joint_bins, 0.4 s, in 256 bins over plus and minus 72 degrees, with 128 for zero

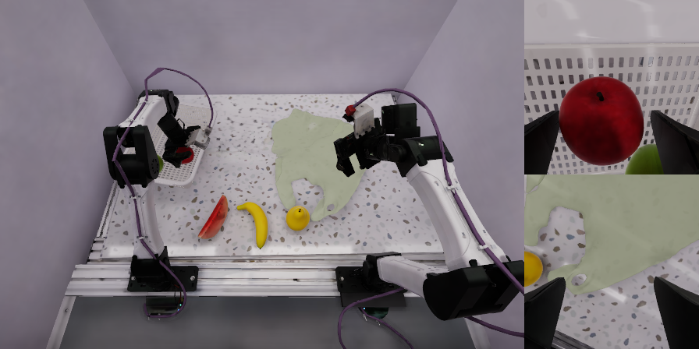R joints 7 69 68 -50 -14 -22, 294 -238 227, 59 31 -75, 53 -84 7, 87. L joints 2 135 113 -77 16 102, 425 304 42, -14 -29 -95, -98 16 9, 87. Camera -119 13 850, 50 0 -87, 0 -100 0

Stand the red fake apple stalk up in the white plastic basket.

128 128 128 128 128 128 255 128 128 128 128 128 128 255
